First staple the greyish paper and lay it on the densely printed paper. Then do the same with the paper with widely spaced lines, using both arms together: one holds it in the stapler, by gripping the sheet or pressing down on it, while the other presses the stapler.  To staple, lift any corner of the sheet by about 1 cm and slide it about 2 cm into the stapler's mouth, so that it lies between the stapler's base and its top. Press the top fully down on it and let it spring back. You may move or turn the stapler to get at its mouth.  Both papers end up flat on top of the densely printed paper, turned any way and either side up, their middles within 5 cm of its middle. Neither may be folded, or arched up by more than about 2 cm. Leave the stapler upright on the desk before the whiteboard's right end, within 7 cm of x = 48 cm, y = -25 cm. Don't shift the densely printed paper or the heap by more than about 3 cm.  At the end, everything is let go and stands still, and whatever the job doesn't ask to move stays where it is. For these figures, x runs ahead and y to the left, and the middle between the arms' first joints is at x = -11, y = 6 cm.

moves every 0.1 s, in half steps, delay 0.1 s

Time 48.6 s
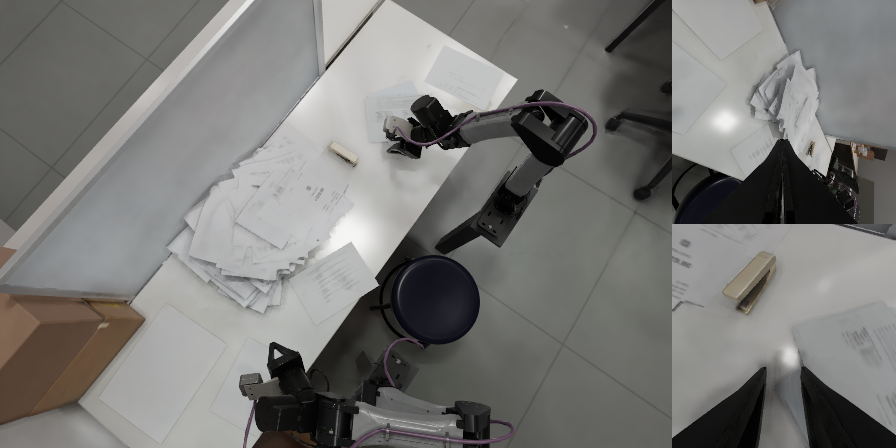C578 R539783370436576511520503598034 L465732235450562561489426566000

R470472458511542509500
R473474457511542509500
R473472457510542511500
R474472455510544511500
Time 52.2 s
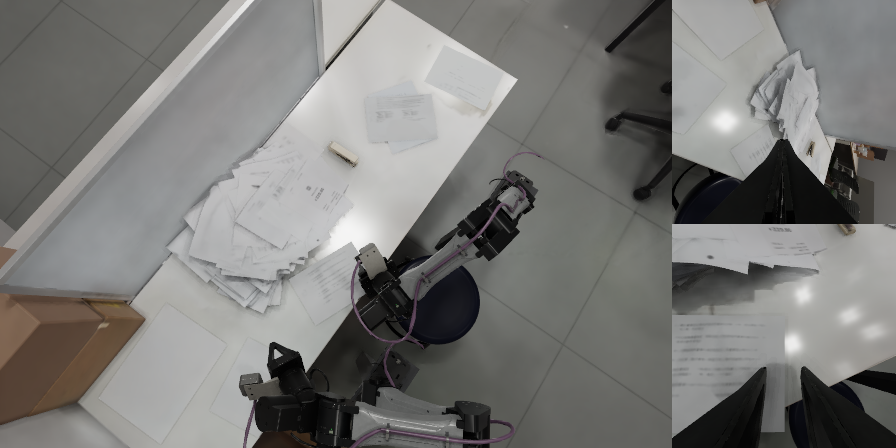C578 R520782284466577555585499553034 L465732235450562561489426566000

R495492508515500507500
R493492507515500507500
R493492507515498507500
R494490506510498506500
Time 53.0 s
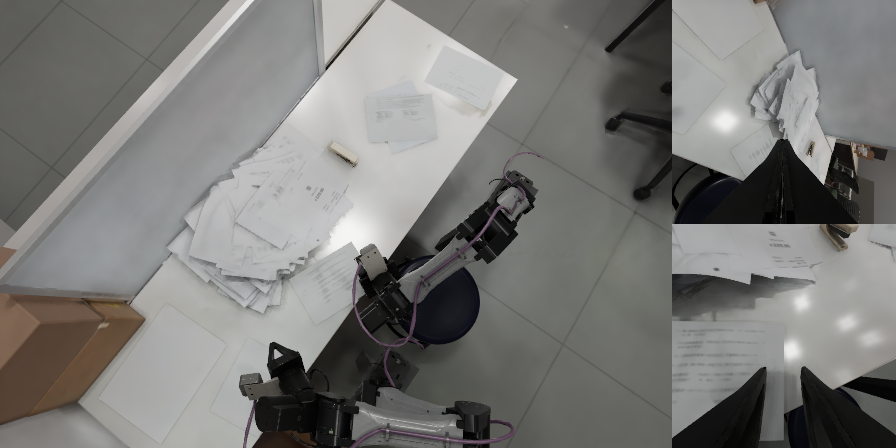C578 R520781285464572559585498553034 L465732235450562561489426566000

hold
R502504501
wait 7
R502512497
R503522495
R504534490500504500500
R506540487
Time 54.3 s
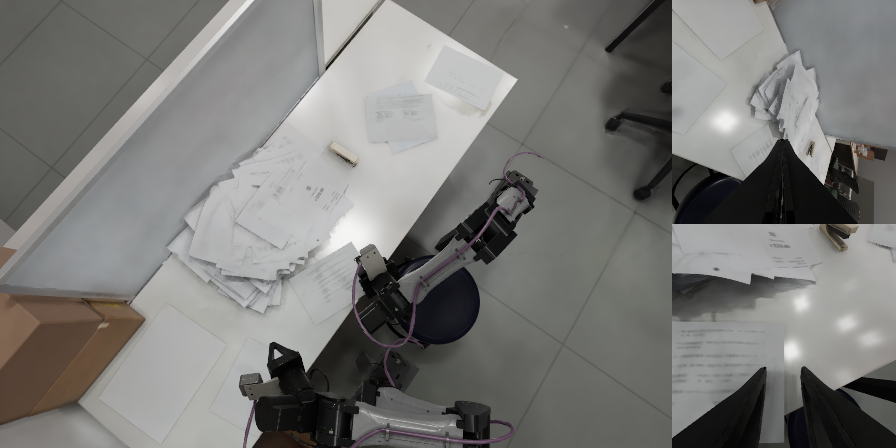C578 R520782286465572560585498553034 L465732235450562561489426566000

R505538484497506501500
R501518484495504504500
R496510483494502506500
R495508485494500506500
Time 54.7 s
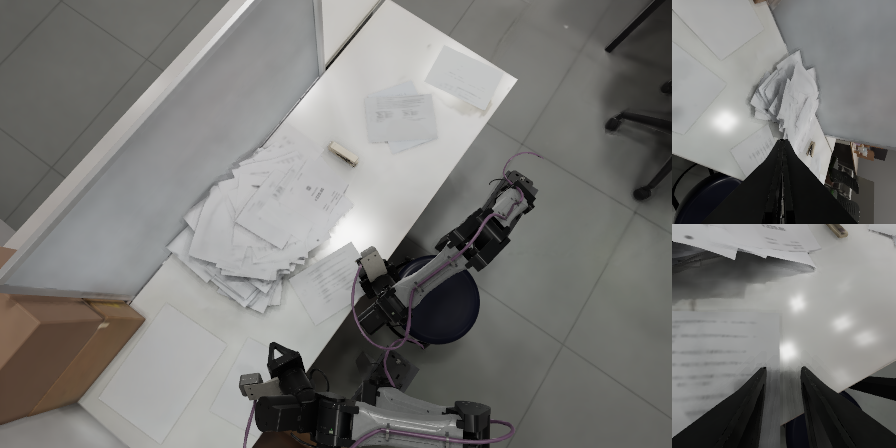C578 R521788286467571562586495551034 L465732235450562561489426566000

R495510485495500504500
R499514483
R503518483
R502514482
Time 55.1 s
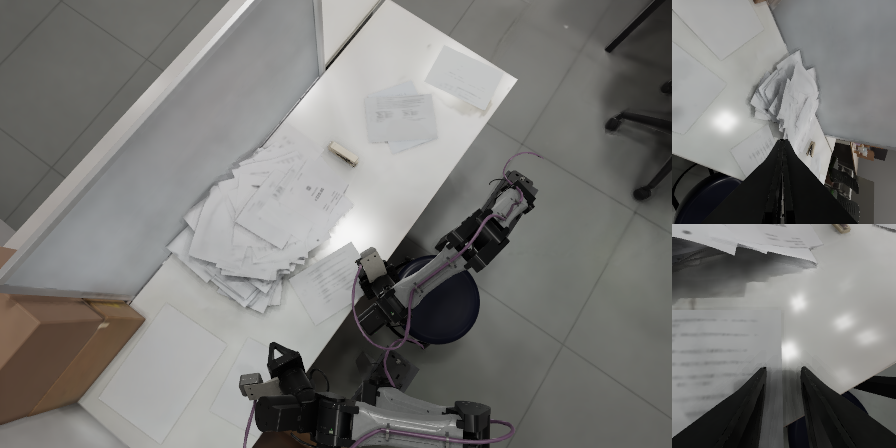C578 R521789285467571562586496550034 L465732235450562561489426566000

R501512479493500503500
R501514479
R501514479
R501512479
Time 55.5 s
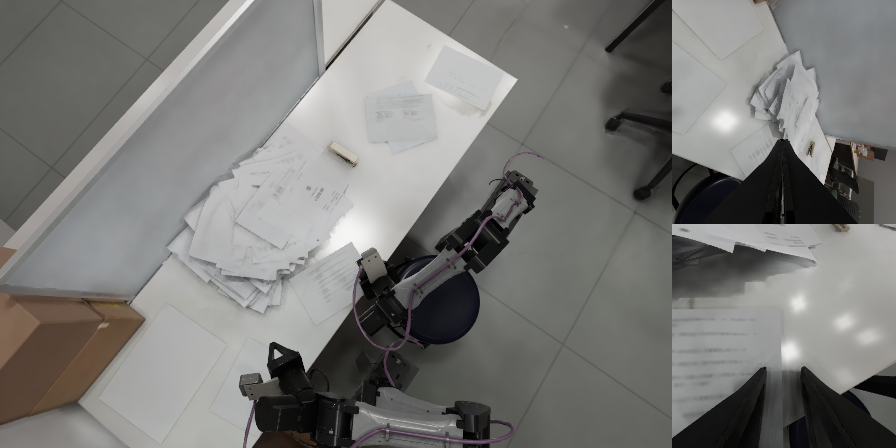C578 R521790285466571562587497550034 L465732235450562561489426566000

R501512479
R501512479
R502512482496498500467
R501512487496498500467
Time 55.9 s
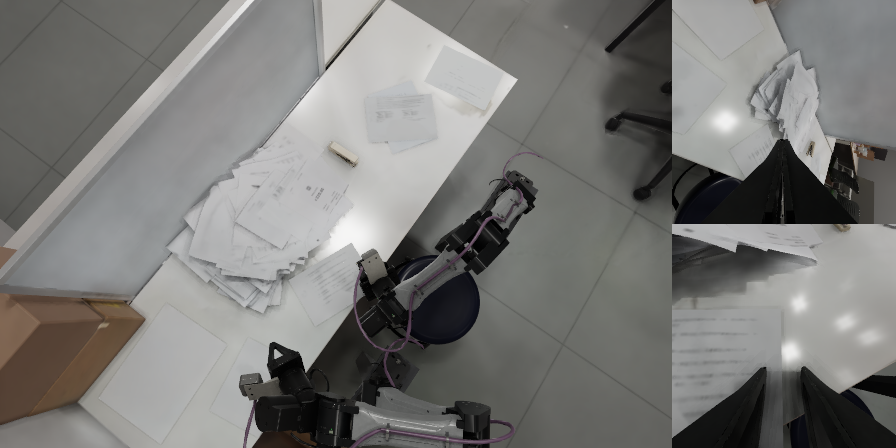C578 R521790284465570562586499550024 L465732235450562561489426566000

R508512495498500496486
R508512503499500494493
R508512503499500494493
R508510503499500494493
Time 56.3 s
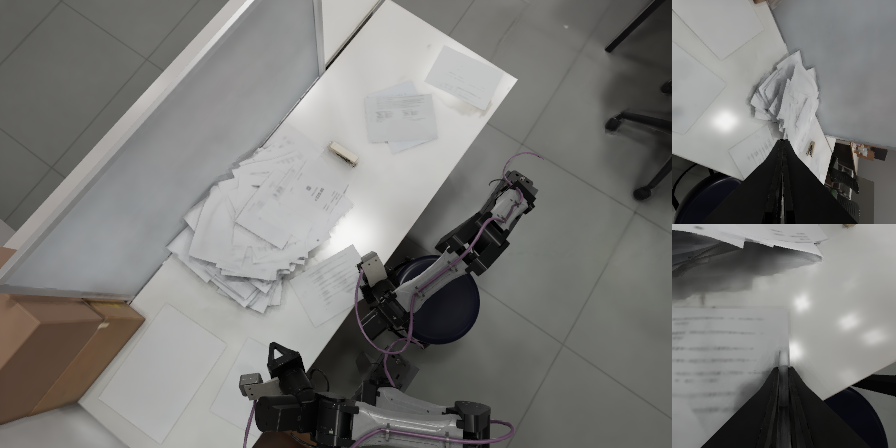C578 R520790282464571561586500551008 L465732235450562561489426566000

R507510504
R505510503
R505508503
R505508503
R505508503
R505508503
R505508503
R507508504
R506502509
R506496513
R516490527500490496493
R527484540500478496493
R541484552501466494493 L505502508500502500500
R543482553503456495493 L508502517500504500500
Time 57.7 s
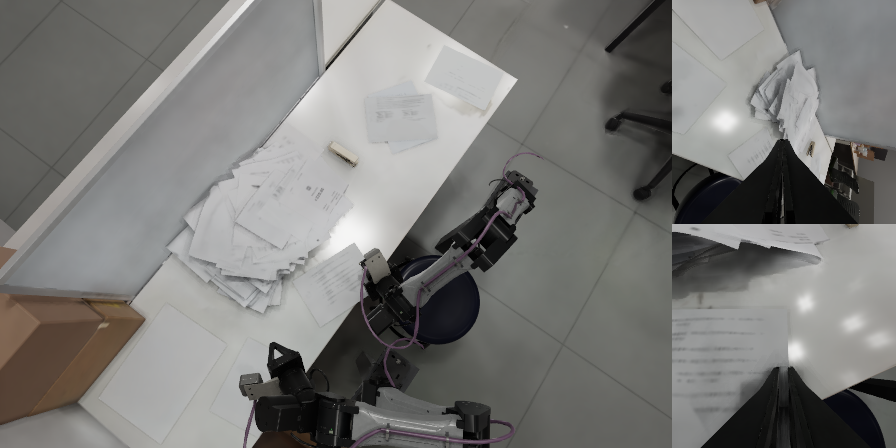C578 R522790284461571559584502554008 L465732235450562561489426566000

R534480547501450498493 L519506541500510500500
R526478545500446500493 L527504562502516501500
R520476543498446503493 L532500577502520504500
R516474543498444503493 L528496579501518506500
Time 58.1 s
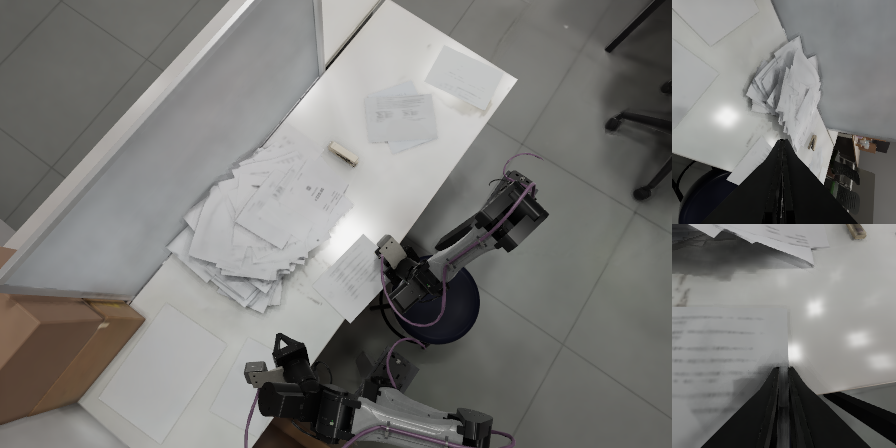C578 R533790294449572547567498574008 L469735241457564564492427567000

R513474543500444504493 L526496580503516507500
R508472543500444504493 L524496579503516507500
R503472552500444507493 L522498578504514505500
R501470559502446508493 L521500579504514505500
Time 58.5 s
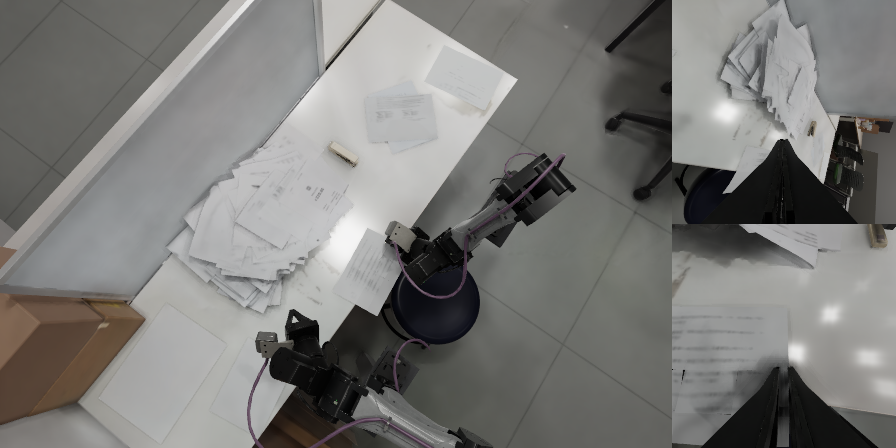C578 R539790301441574533548499588008 L475736252464564569501427568000

R494470567502448508493 L520500581504514505500
R490470569504448509493 L522498582504516505500
R487470570504446509493 L522496585507516504500
R488470568504444512493 L521492587507516504500
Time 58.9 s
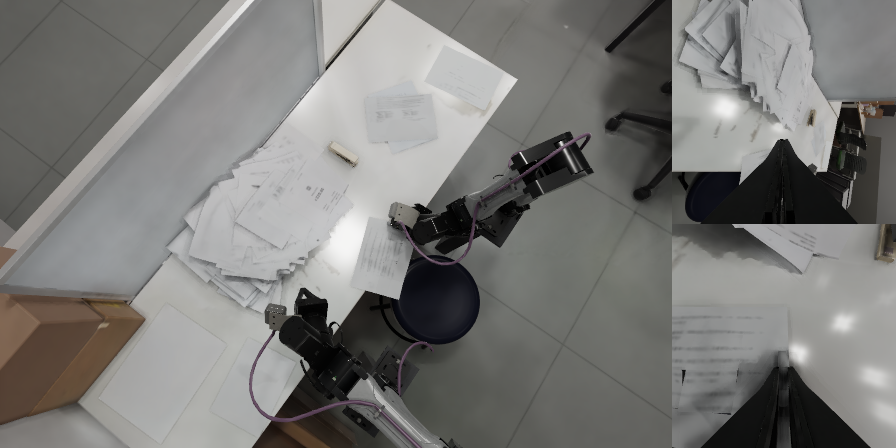C578 R542790313437576517527501596008 L481739265473565571508428569000

R490472569504442512493 L522488589508516505500
R491472567506440513493 L523482592509518508500
R492472566506440513493 L520472595511518509500
R493472564506438513493 L521468598514518509500
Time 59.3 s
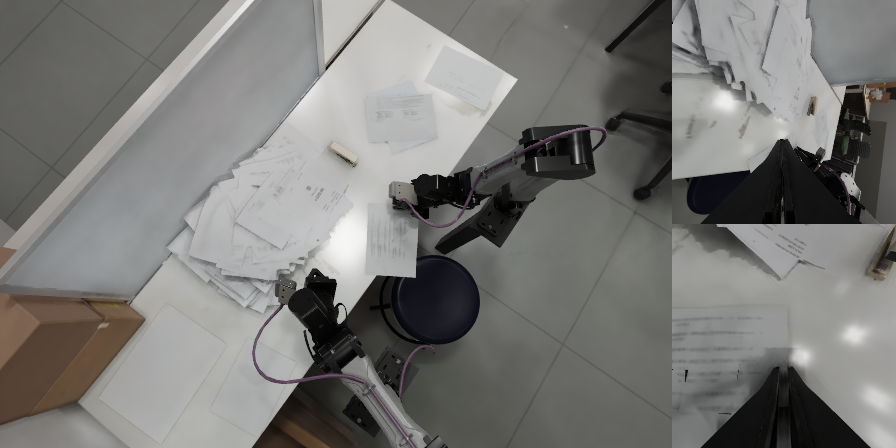C578 R543790329435576499504505600008 L488744278485567573516429569000

R487472563507444511493 L523468599514518509500
R480472563507450511493 L525474599513520506500
R473472566509462513493 L527474600513520506500
R473472570507474511493 L527474600513520506500
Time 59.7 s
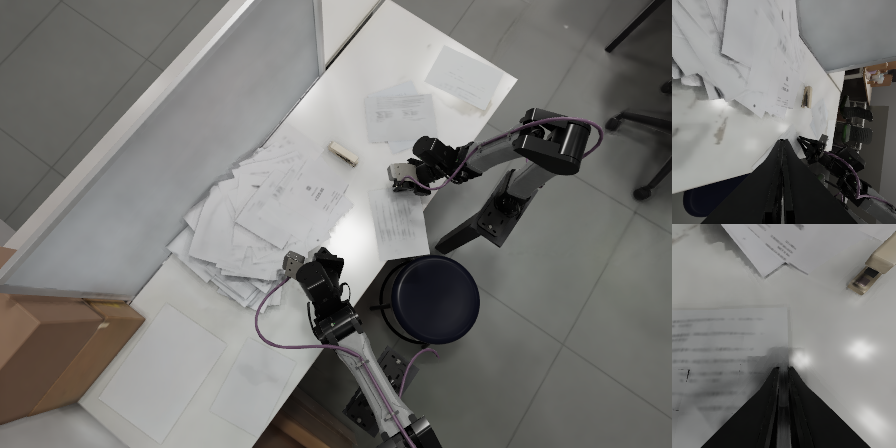C578 R543789342435575485484506599008 L493745291493566574524429566000

R472472575507482511493 L530476599513522506500
R469472580506488509493 L532476600513522506500
R465472570506492509493 L530482599511522505500
R464474558507492507493 L530486599511524505500
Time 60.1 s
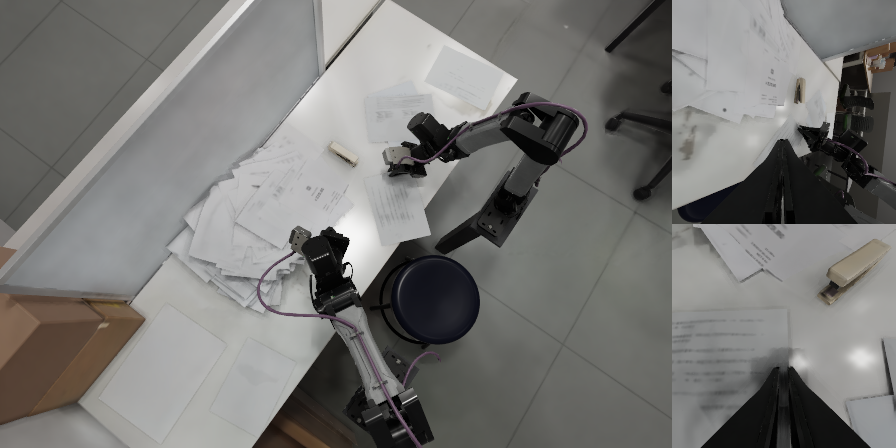C578 R540789352435574481478506597008 L497746303499566575530429563000

R471476539506494506493 L525494599511524505500
R476476530506496506493 L523502599512522503500
R483476523506500506493 L521508598512522503500
R487474520506500506493 L521510598512522503500
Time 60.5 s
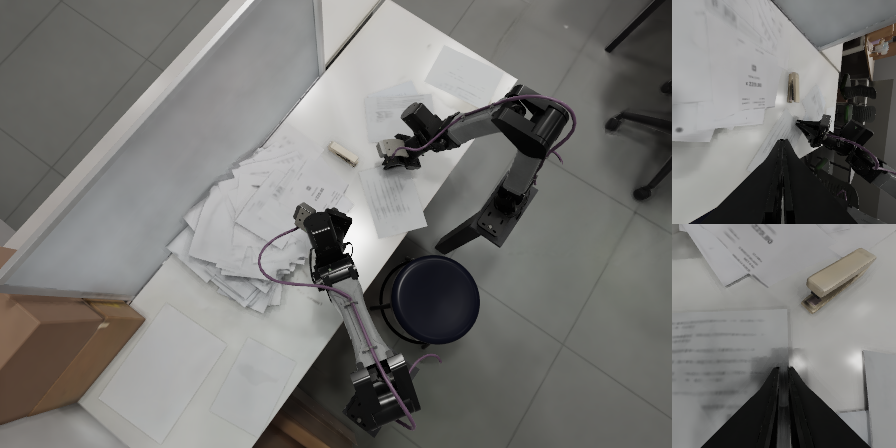C578 R536789357435573479474506596008 L500750317507566575536429560000

R487474520507502507493 L518508599512522503500
R487474520506502509493 L520508600512522503500
R486474522506502509493 L519506594512520503500
R487474520506502509493 L521506584512520503500
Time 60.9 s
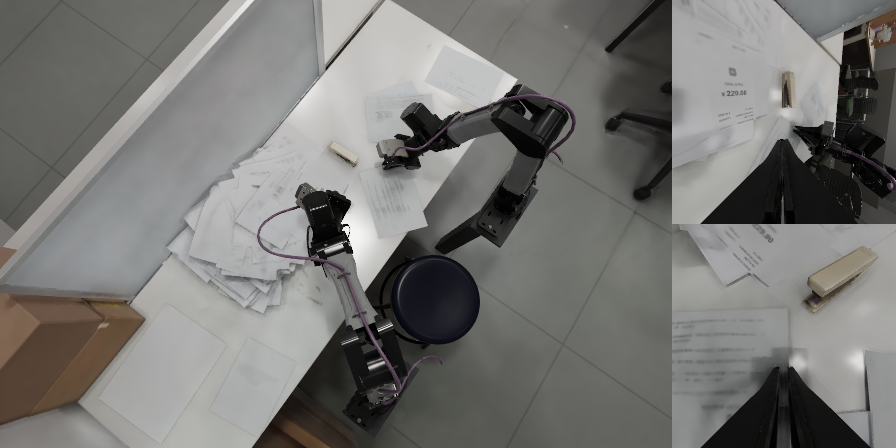C578 R536789357436573478474506596008 L500756330512566574540428557000

R486474519507502507493 L520504569511518502500
R489476514506500506493 L520496550511514502500
R492480509506500506493 L519494545508512503500
R496486507 L520492543508512503500
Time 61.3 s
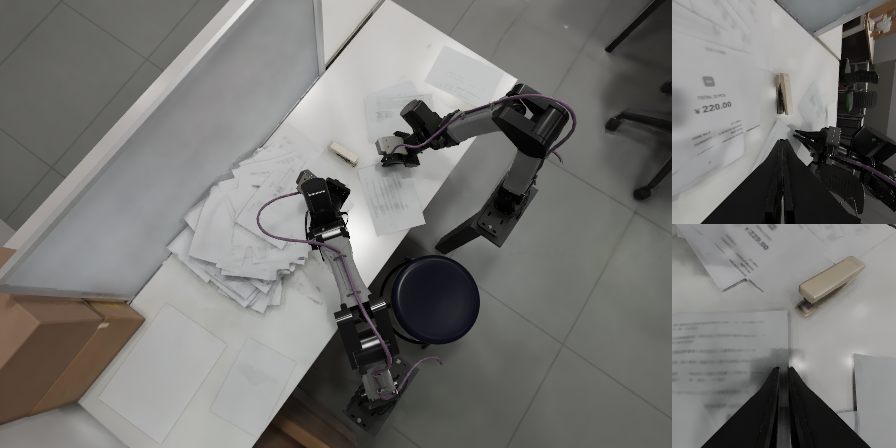C578 R535787359434572480474504597008 L501760338516565574543428554000

R499492502 L519494545508512503500
L520500536506512501500
L520504532504512500500
L520500529504510500500
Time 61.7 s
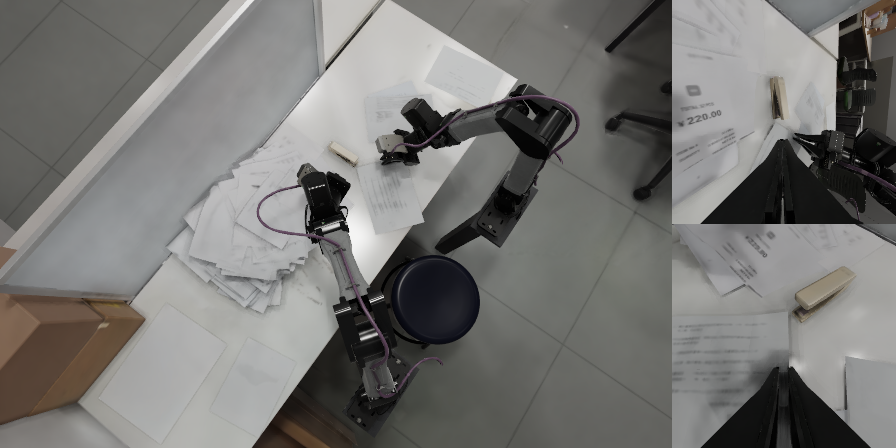C578 R534786360433572480474502597008 L501760342517564575545427552000

L520498529504510500500
L520498529504510500500
L521500527503510499500
L521500520503510499500
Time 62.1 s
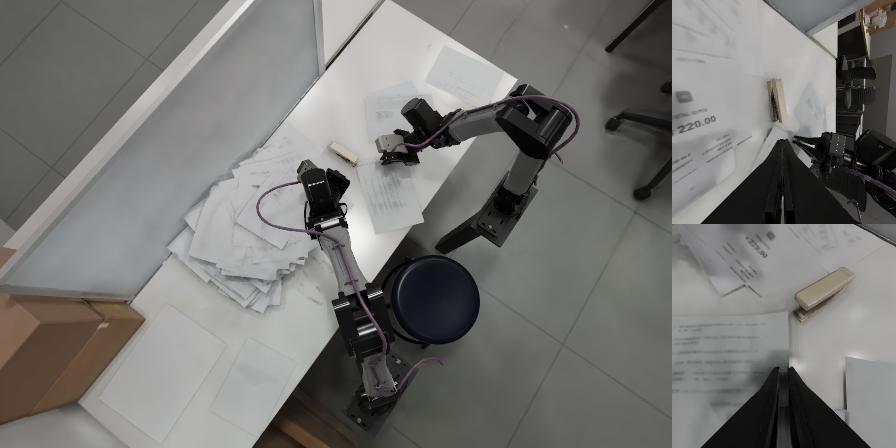C578 R534785360433572481474502597008 L501761345518563576546427550000

L521500516503508499500
L520498513503508499500
L520498513503508499500
L520498513503508499500
L520498513503508499500
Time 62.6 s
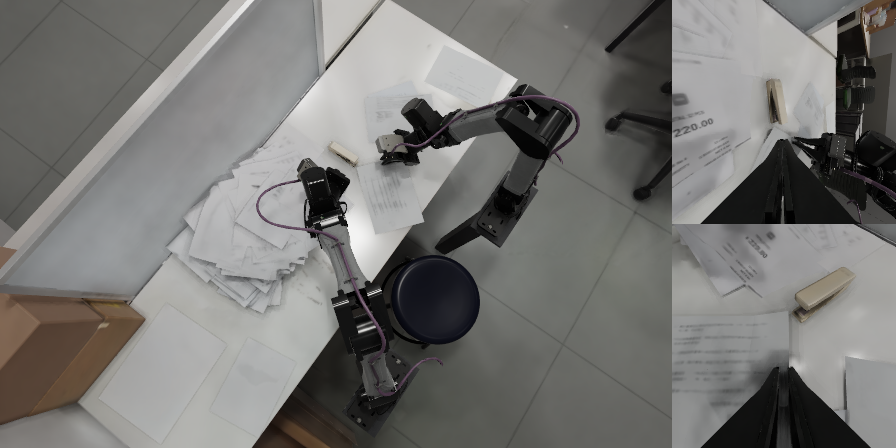C578 R534785360433572481474502597008 L501761346518563575546427550000

L517498511503506499500
L511496509
L502496504
L498496503
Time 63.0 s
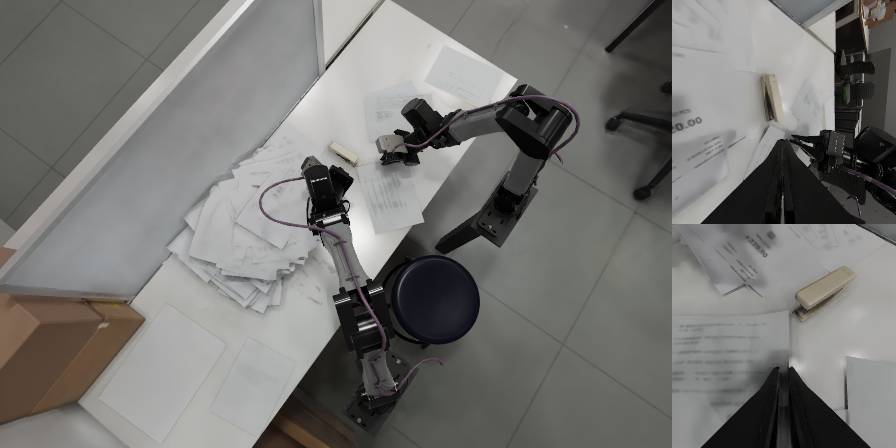C578 R535786360433572481474502597008 L504761347521562575547426548000

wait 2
R501502506
R504502509
R504502512 L501504506
R505502518 L504508512
R502502515 L515518528
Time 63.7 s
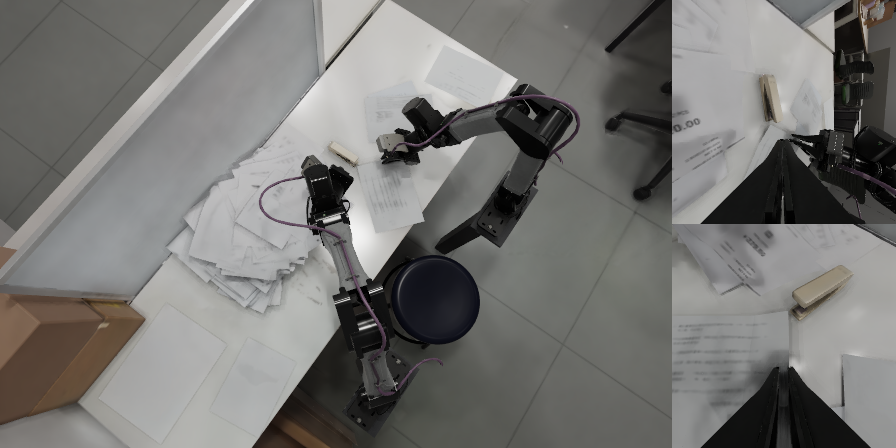C578 R535786361433572481475502597008 L504761347521562575547426548000

R497502512 L524526541
R489502510 L532534551
R485502509 L533536553
R490506505 L517522537
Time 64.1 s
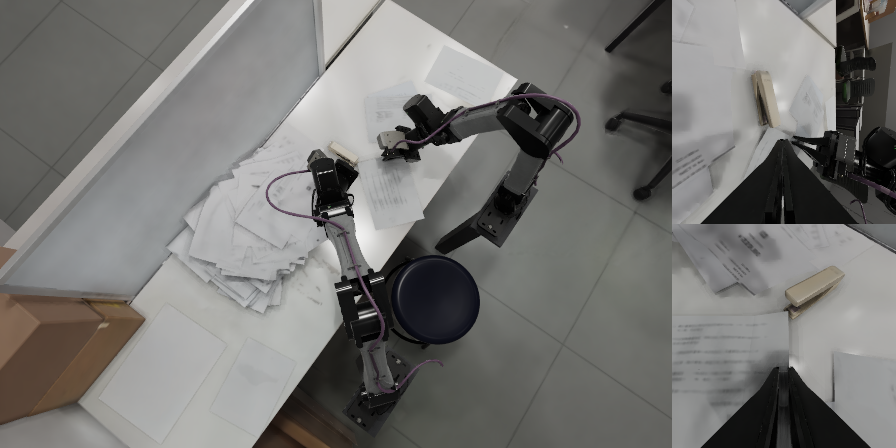C578 R535785363432572483475500597008 L508765352523562575548426547000

R493510503495498497493 L511518535500494500500
R494514501493498496493 L506514532502494501500
R493512503493498496493 L508514536502494501500
R493512503493498496493 L511516521500494500500
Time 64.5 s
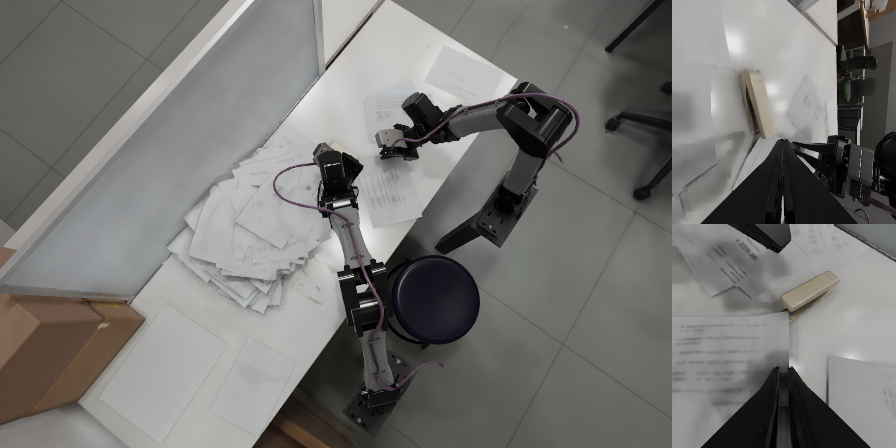C578 R534784364432571483475499597008 L511770359523562575549426546000

R493512503495498497493 L509520515498494499500
R493512503495498497493 L504518512498494499500
R493512503495498497493 L499516516500494500500
R493512503495498497493 L499514513500494500500
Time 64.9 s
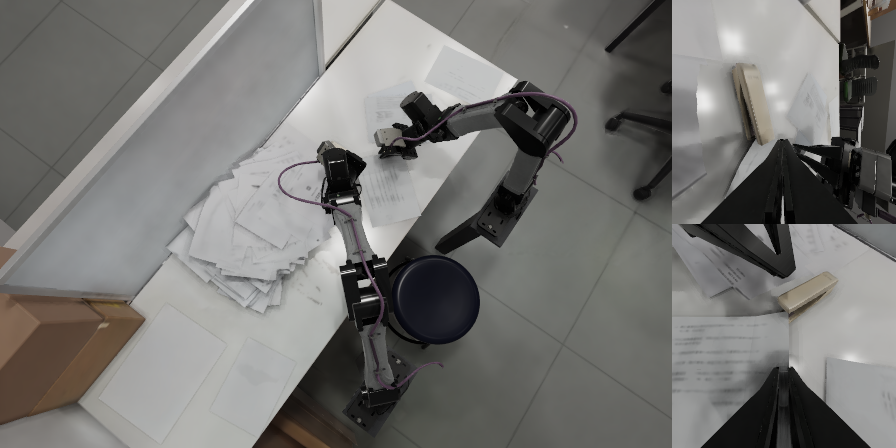C578 R533784365432571483475500597008 L513772361524562575549426546000

R493512503495498497493 L501514510
R494512501495498497493 L500514507
R494512501493498496493 L499514506
R496512500495498497493 L497512505
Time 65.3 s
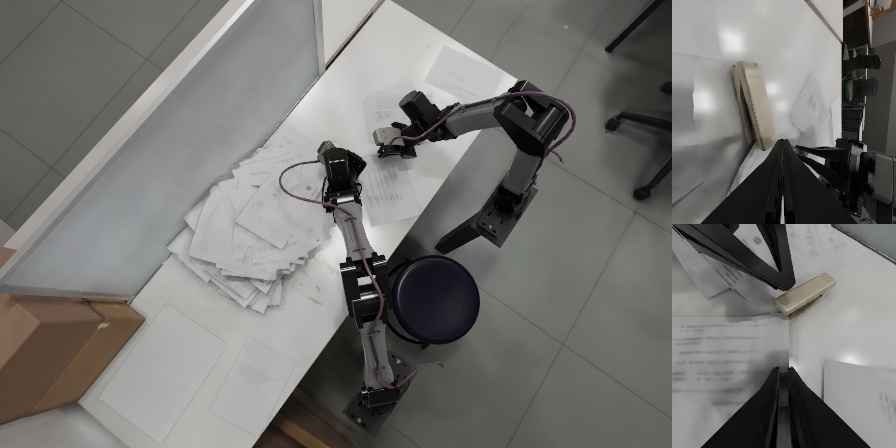C578 R532784365432571483475499597008 L514775363523563574549426547000

R496512500495498497493 L498512503
R498514499495498497493 L498510503
R498514499495498497493 L497508501
R499512497495498497493 L497508501
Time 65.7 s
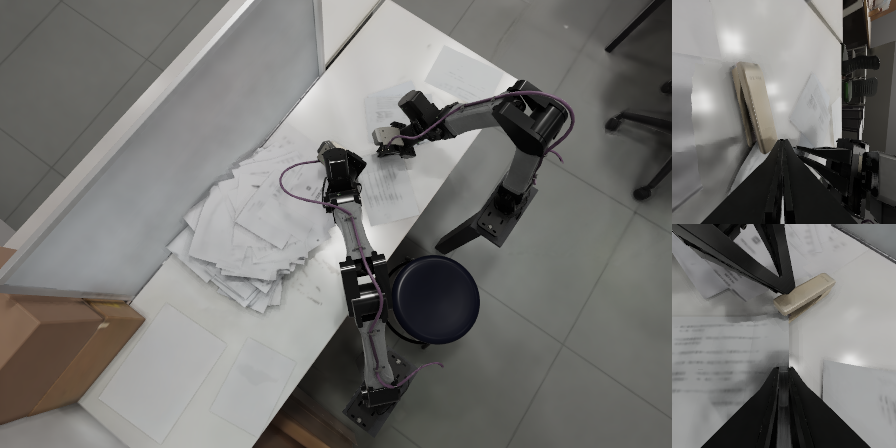C578 R532785366432572483475500597008 L514776363523562575549426546000

R499504497 L498508499
L498508499
L498508499
L498510499
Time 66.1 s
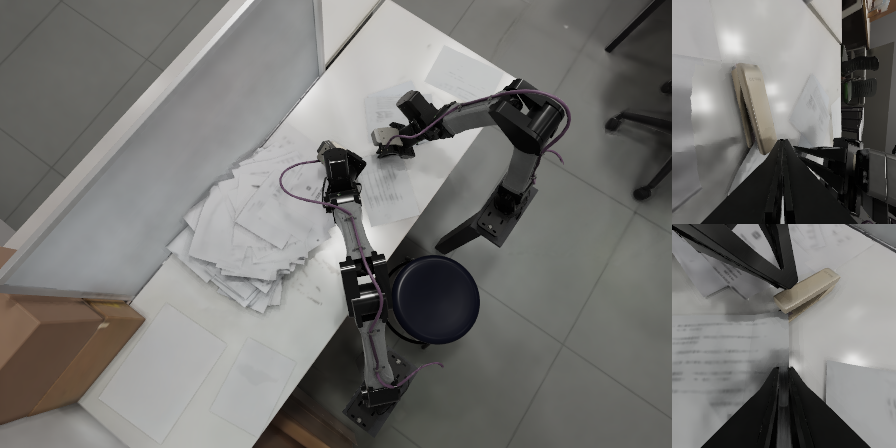C578 R532786365433572481475502597008 L513775363523562575549426546000

L501510498
L502510497
L500510496
L500508496
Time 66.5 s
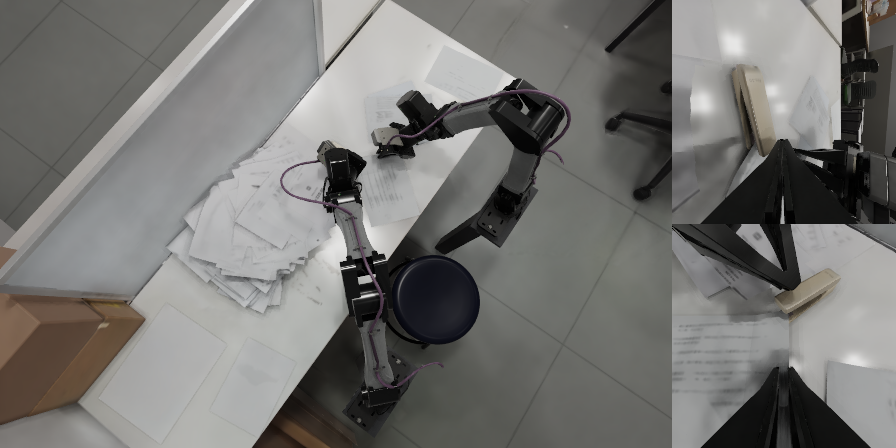C578 R532786365433572481474502597008 L513776364522562576548426547000

L500506496
L499504497
hold
hold
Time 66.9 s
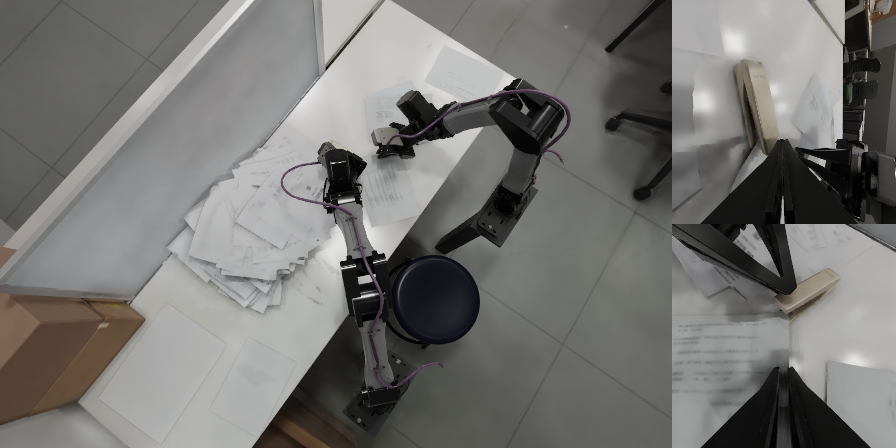C578 R532786365433572481474502597008 L514777363522562575547426548000

hold
R498502503
R495504504
R490506508
R487506509
R486506510
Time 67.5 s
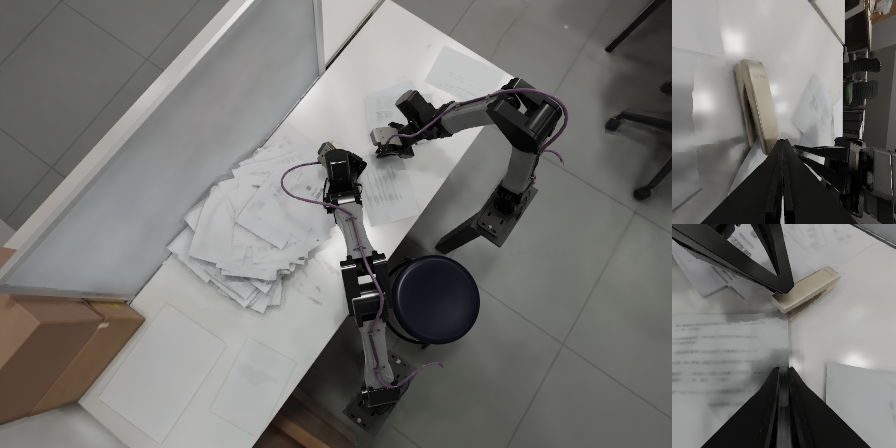C578 R531787366433572480475503597008 L514777363522562575547426548000

R489504507
R492502505 L499504502
R496498502 L497512501
R496498502 L497526498
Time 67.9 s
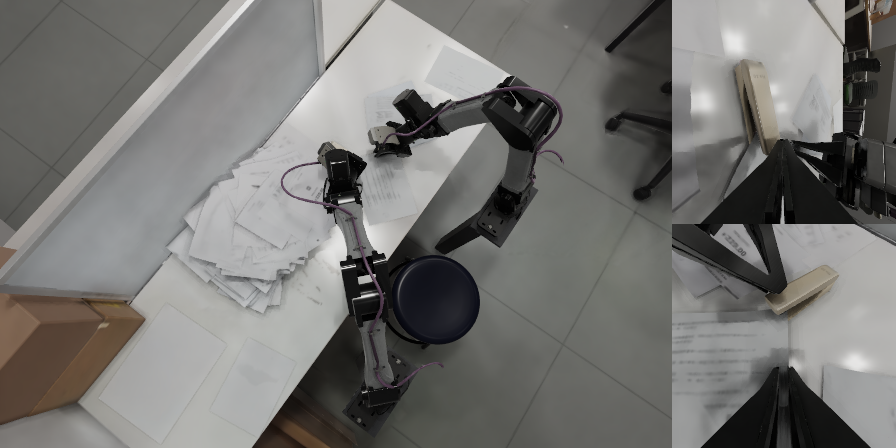C578 R530788367434572480475503597008 L514777363522562575547426548000

R496498502 L497538493
R496498502 L496546488
R496498502 L496550483
R497498501 L499564476
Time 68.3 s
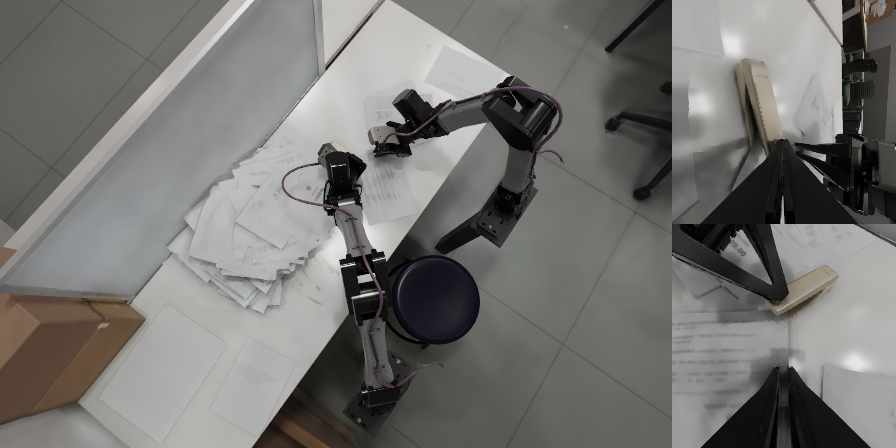C578 R530788367434572480475503597008 L514779363522560577548425545000

L500574469491502499500
L500570469488502500500
L500574467484500499500
L498576466482500498500
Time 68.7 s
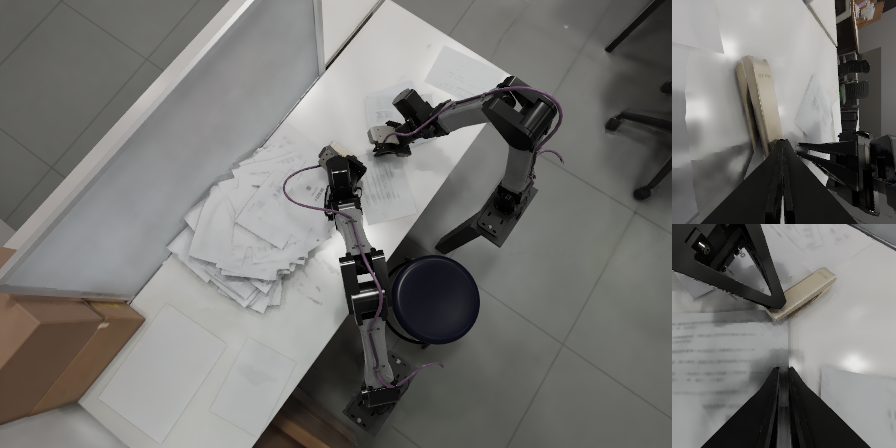C578 R529787367433572481475502597008 L514781363522556580549423541000

L497580463482500498500
L498582461481500497500
L498586458478500498500
L497592456476500497500
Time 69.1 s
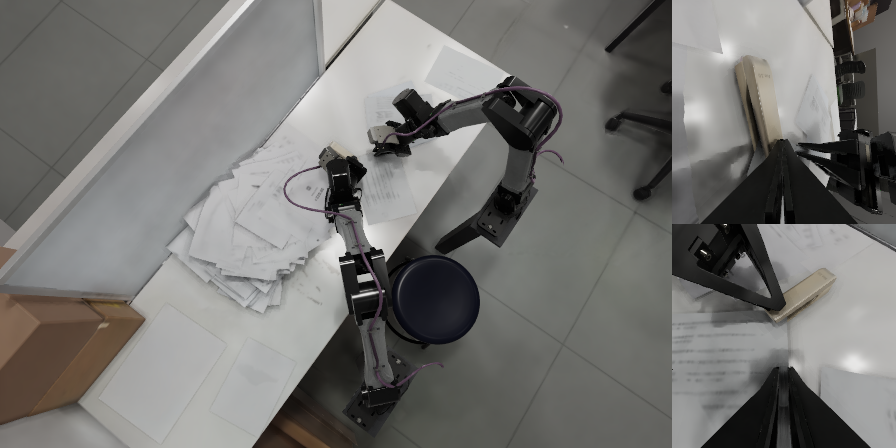C578 R529787367433572481475502597008 L514781363522554581549422539000

L496598453475500498500
L496600453473500497500
L496600453472500496500
L498600451469498497500
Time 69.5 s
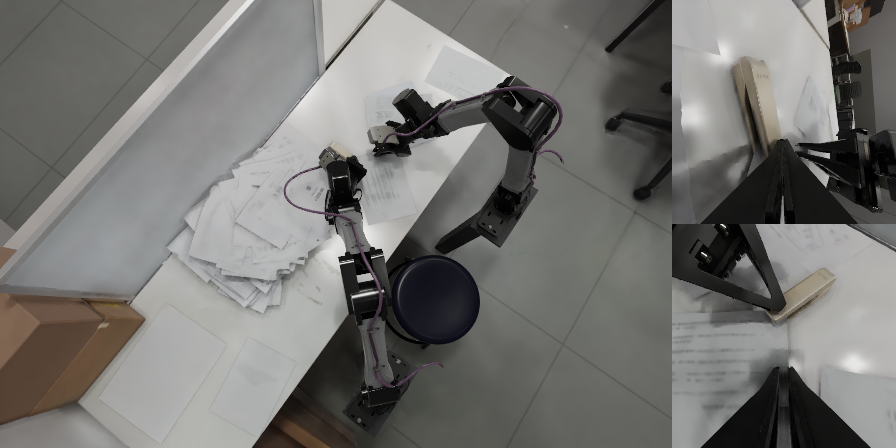C578 R529787367433572481475502597008 L514781363522552583549421536000

L496600450469498497500
L496600450468498499500
L496600450466498498500
L496600450466498498500
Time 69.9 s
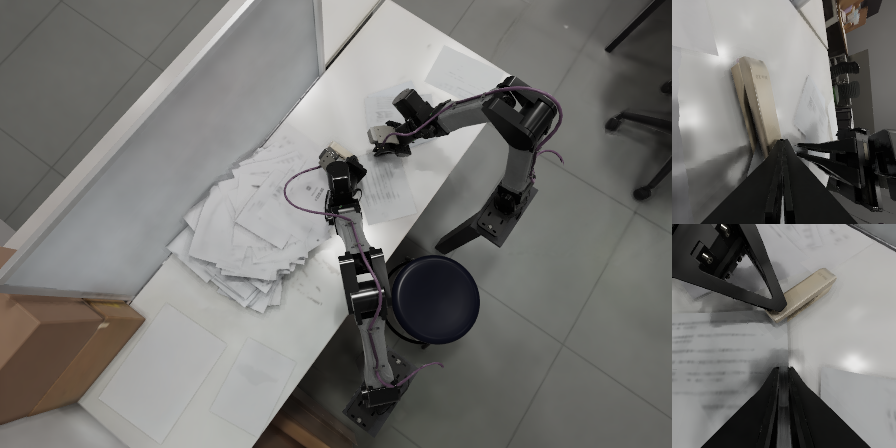C578 R529787367433572481475502597008 L514781364522551583549420535000

L496600450466498498500
L496602450466498498500
L496600450466498498500
L496600450466498498500
L496600450466498498500
L496600450466498498500
L495582455466498498500
L498564458466498498500
L498534466466498498500
L498506473469498497500
L498492477471498498500
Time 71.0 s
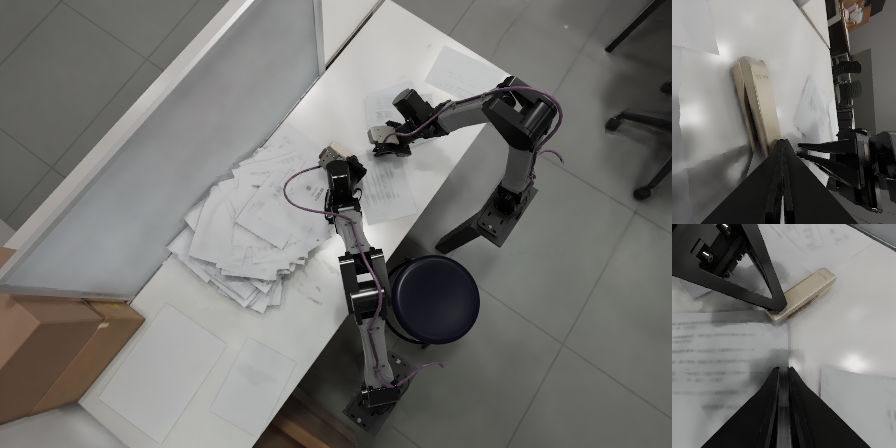C578 R529787367433572481475502597008 L514781364523553582549421537000

L497468479475498498500
L497440482479498499500
L498434485484498499500
L496422476488500500500
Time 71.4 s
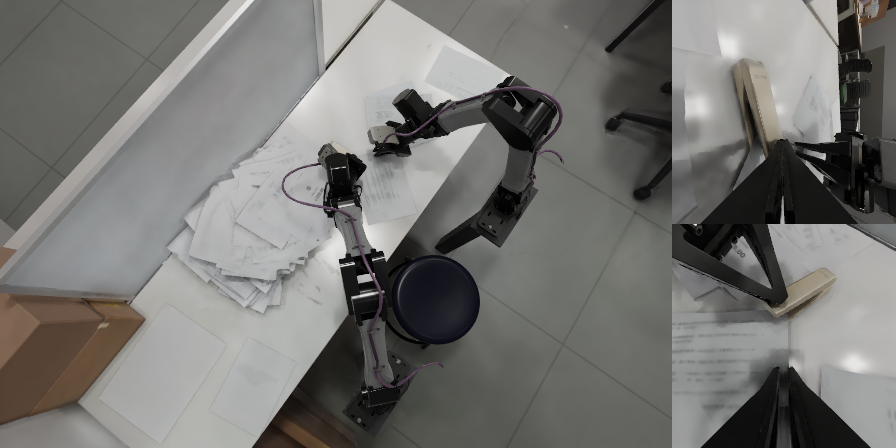C578 R529787367433572481475502597008 L514778363522559578548424544000

L492408471493500500500
R508498495 L487388464
R516494489 L480374457
R534492476 L474382444505500503500
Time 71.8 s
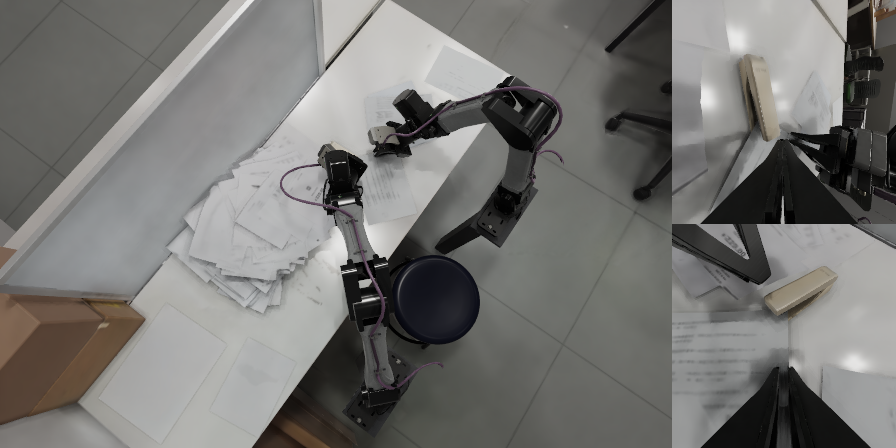C578 R530788367433572481475502597008 L514775360523564573547427550000

R541482469 L470400434
R536462473 L475418427502500501514
R526448481504500505493 L480426423503500499509
R511426493 L483432421503496499523
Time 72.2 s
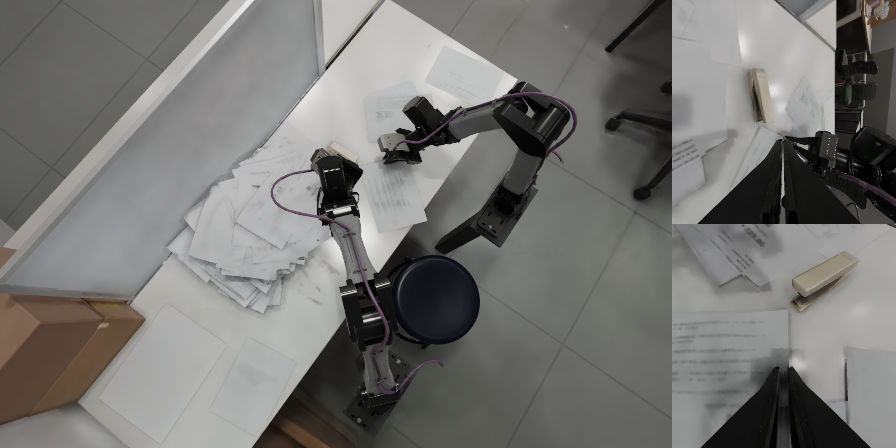C578 R537786361434572480475504597008 L509761350520564574547427550005

R508416495 L484430424504494500516
R508436495 L487436445506494501511
R504430500 L485438445508492503519
R506424499 L481442441508490503518
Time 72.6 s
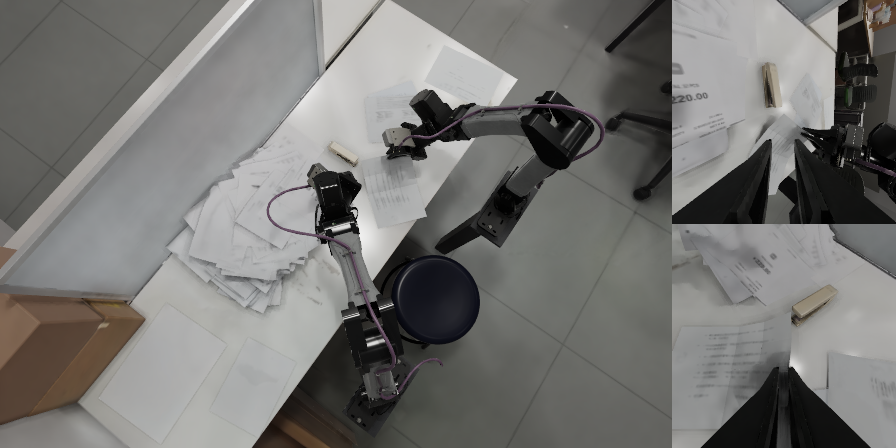C578 R538775361432571482474501597008 L508756340518565574545427552027

R504434500 L481450448506490501511
R502422501 L476442447509488501518
R506420499 L476438445511486502518
R506434499 L481448451509488501511
